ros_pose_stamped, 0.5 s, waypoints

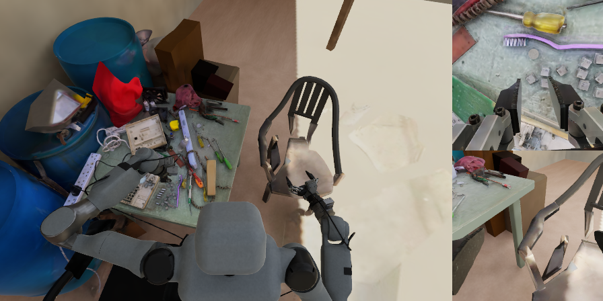R 420 -313 181, 92 30 -27, 31 -95 2, 100. L 440 313 82, 19 -6 -98, -97 -14 -18, 25. Camera -97 -3 1207, 53 2 -85, 1 -100 -1
right_pose: {position: {x: 0.4200, y: -0.3125, z: 0.1809}, orientation: {x: -0.787, y: -0.132, z: -0.597, w: 0.088}}
right_gripper: {position: 0.1004}
left_pose: {position: {x: 0.4403, y: 0.3133, z: 0.0821}, orientation: {x: -0.751, y: 0.653, z: -0.092, w: 0.040}}
left_gripper: {position: 0.0253}

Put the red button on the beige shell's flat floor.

left_pose: {position: {x: 0.4551, y: 0.2960, z: 0.0393}, orientation: {x: -0.757, y: 0.654, z: 0.001, w: 0.000}}
left_gripper: {position: 0.0246}
